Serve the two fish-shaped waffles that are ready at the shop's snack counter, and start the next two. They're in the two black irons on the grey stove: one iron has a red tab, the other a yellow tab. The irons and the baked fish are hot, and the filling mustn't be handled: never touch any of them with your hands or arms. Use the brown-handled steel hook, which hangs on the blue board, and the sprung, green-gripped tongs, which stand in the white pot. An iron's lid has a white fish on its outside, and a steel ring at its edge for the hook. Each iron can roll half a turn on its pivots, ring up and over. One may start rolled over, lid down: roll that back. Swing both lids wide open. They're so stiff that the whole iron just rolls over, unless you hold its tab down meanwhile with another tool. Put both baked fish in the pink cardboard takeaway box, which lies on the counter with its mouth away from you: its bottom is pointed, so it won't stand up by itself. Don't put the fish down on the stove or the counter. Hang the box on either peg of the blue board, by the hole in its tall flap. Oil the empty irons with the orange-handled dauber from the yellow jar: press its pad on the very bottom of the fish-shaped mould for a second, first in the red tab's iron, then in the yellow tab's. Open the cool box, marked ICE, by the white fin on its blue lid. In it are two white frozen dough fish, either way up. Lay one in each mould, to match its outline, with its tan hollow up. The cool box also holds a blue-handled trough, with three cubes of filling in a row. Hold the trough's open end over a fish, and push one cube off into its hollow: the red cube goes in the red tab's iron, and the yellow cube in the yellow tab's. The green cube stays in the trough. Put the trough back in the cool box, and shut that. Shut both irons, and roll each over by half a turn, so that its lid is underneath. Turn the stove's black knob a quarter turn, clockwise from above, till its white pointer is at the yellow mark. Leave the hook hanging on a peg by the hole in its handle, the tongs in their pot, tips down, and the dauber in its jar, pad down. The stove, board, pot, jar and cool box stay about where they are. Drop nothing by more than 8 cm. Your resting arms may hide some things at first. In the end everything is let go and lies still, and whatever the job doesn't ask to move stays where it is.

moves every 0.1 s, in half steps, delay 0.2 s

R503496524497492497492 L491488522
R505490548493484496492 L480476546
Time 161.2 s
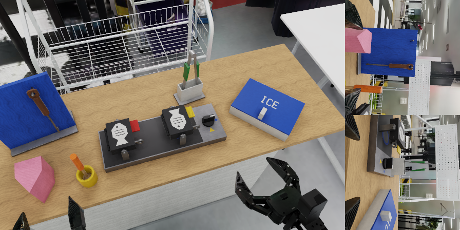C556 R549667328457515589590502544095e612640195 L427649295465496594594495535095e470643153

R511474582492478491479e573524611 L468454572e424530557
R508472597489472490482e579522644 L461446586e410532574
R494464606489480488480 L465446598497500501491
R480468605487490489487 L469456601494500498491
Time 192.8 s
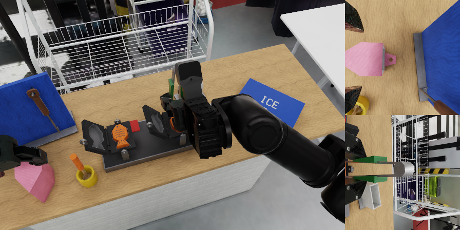C556 R500642364478555580596499527026e589632292 L407656314492598520594501534088e405587229

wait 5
L501522504498502499500
L499540508
L501536504
L501528504
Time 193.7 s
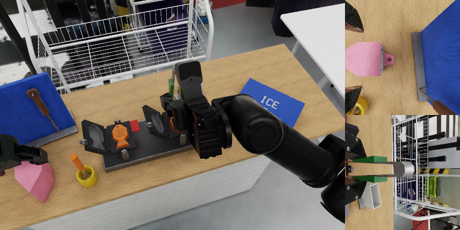C556 R500642364478555580596499527026e589632292 L407660315492598519594501533088e405587230

L499526508
L500528506
L501520504
L501516503
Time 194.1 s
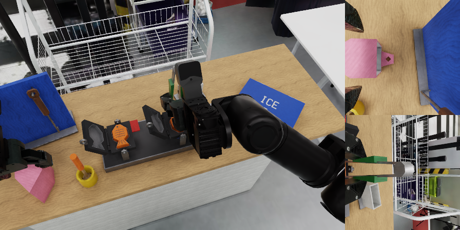C556 R500642364478555580596499527026e589632292 L406665316492598519594501533088e406590232

L499516504
L499516504
L499516504
L501516504
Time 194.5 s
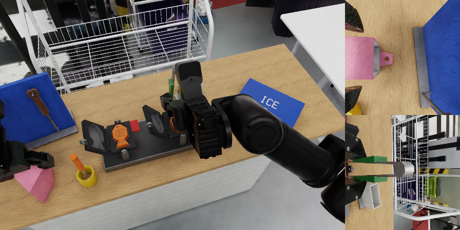C556 R500642364478555580596499527026e589632292 L406668316492598519594501533088e407591232

L501512503
L501506503500500500460
L499502502500500500460
L500502500501500498460
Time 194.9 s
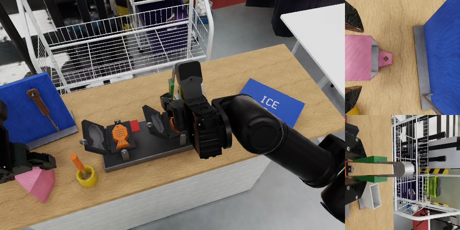C556 R500642364478555580596499527026e589632292 L406670317492598519594501533085e407591233

L500502500501500498460
L500502500500500500460
L499502497500500500460
hold
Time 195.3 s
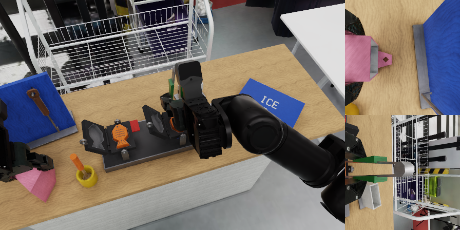C556 R500642364478555580596499527026e589632292 L406670317493598519594500533069e407591233

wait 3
L498476499
L498450499
L494446504519502506490
L490462505536502512490
L499478502547504516490
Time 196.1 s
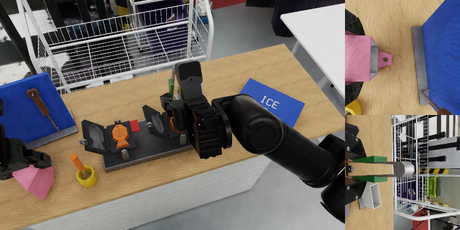C556 R500642364478555580596499527026e589632292 L406664317492597522594500533069e406590230

L509484505553508518490
L511490499556508516490
L513490500556508516490
L512492496556508516490
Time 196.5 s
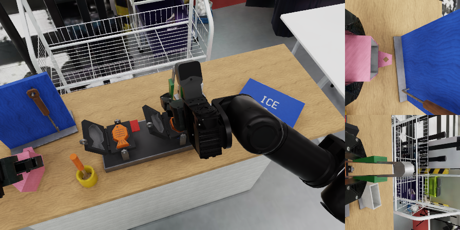C556 R500642364478555580596499527026e589632292 L402659319480579559595500532069e400591204

L511498493554506516490
L513502487553504513490
L515502486553504513490
L538496462551504513490
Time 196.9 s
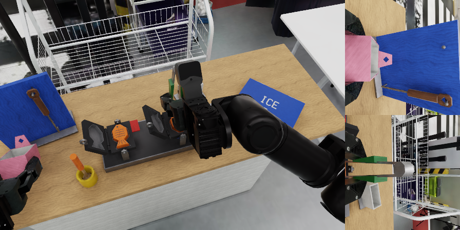C556 R500642364478555580596499527026e589632292 L402654320474544586596501528069e400592189

L561492442548502514490
R498496499 L582492430537502508490
R494492498 L587492428530502506490
R496484499 L589484428527502507490
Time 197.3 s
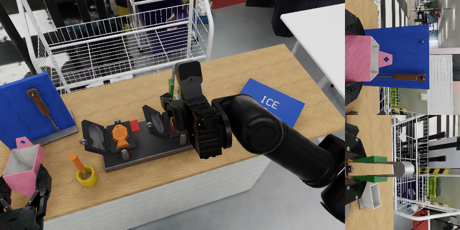C556 R500642364478555580596499527026e589631292 L411650312474511596596502526069e401597188

R496476499 L593486430526502504490
R497456501 L593490449522500503490e517558506
R497438503e496468526 L595498466518500504490e522566509
R495434490e516442541 L595506498514500503490
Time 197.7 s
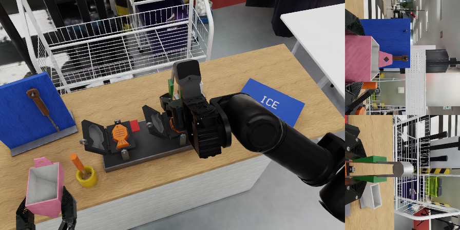C556 R500640363479557579596498527026e589628294 L432646297475487596597502525069e404607190

R495440477 L598514522508500501490
R484438446 L598518541
R482428429506500500490 L599522550
R478422408507500498490e491244541 L600522554e564590530
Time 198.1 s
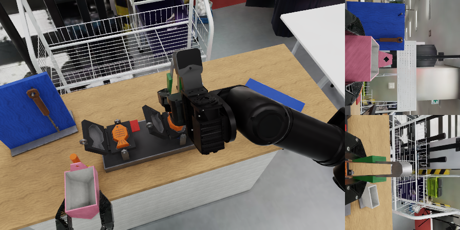C556 R498631359478558579596501526026e592614301 L450648299476481595597502525069e409621195

R480420401508500496490e459254510 L601520557e575590523
R473434403509498499490e435300485 L593526550
R466452411508496501490 L592522552
R466488432 L571518540
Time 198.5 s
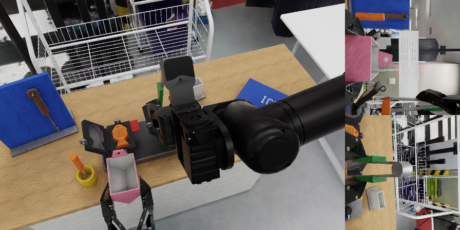C556 R492618338478557579597501526026e588570309 L474653311476480595597501525069e423639203

R462508449e427448478 L551512530e556540504
R468528468e432470482 L523508514e537526485
R469532479 L503506503
R482518492 L497502503
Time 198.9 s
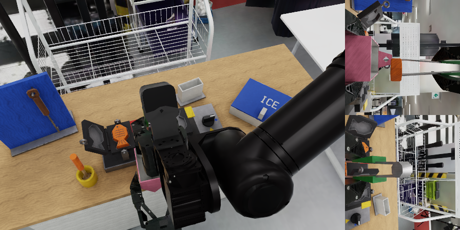C556 R486620327478556580596500527026e575556305 L485656317476480595597501525069e433647208

R492502497
R496490501
R496492499
R496492499
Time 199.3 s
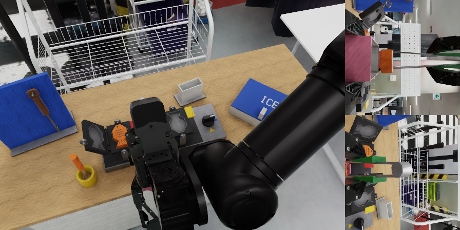C556 R484623326478556580596500527026e570556304 L485656317475480595597502525069e435648207

R496492499
R496492499
R496492499
R496492499
R496492499
R497494497
R499496497
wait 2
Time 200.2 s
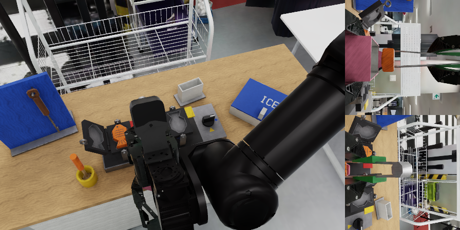C556 R483622326477556580596500527026e569556304 L485656317475480595597502525069e435648207

hold
R499512497498502499490
R499528497496504499490
R498546499
R501556503e465498491
R502558501e461496489
R504550501
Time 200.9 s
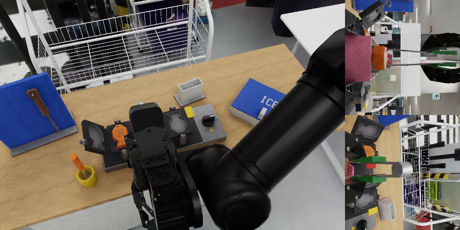C556 R483630326479557579597501525026e566559305 L485656317475480595597502525069e435648207

R502542501
R502536501
R500518500500500500514e487500496
R500508500500500500507e491494495
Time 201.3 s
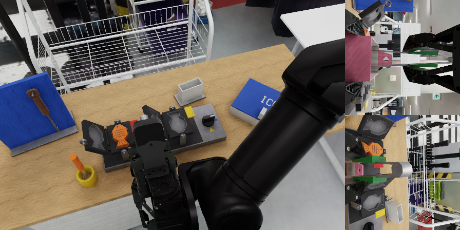C556 R483638326479557580597501525026e561560304 L485656317475480595597502525069e435648207

R500500500500500500505
hold
hold
hold
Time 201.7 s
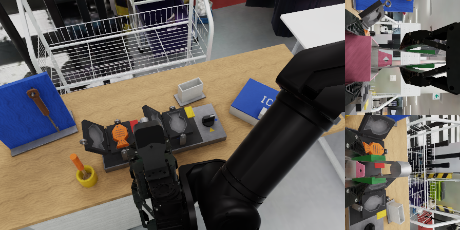C556 R483639326479557580597501525033e560559303 L485656317475480595597502525069e435648207

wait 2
R500488500
R500474500
R497448501
R500432500
R494434500e513448481
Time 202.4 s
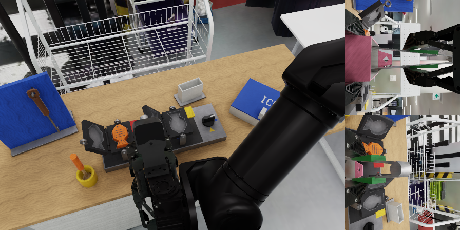C556 R483636326479557579597500525033e562557303 L485656317475480595597502525069e435648207

R489448496e501452477
R468466489
R450478486
R446482491
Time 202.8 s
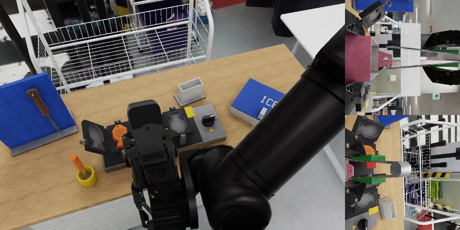C556 R481624325479557579597501525033e563549300 L485656317475480595597502525069e435648207

R451480501500500500500
R461484517e482488485
R470488528500498500500e489488490
R476510541
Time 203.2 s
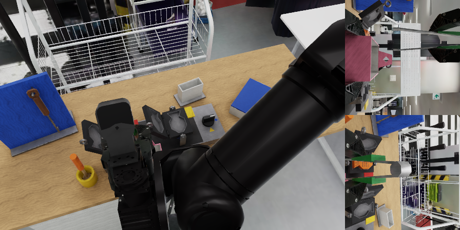C556 R471622324479558579597500526033e557549297 L485656317475480595597502525069e435648207

R479536546
R481548544
R485542539
R487534534501500498500
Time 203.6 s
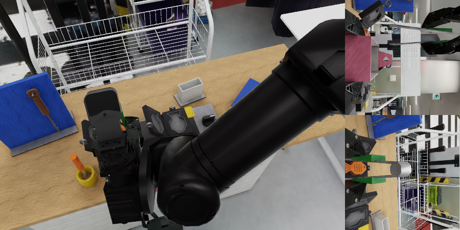C556 R466627332478558579596500527033e554552298 L485656317475480595597502525069e435648207

R487530525
R489522522
R494512511
R495508509
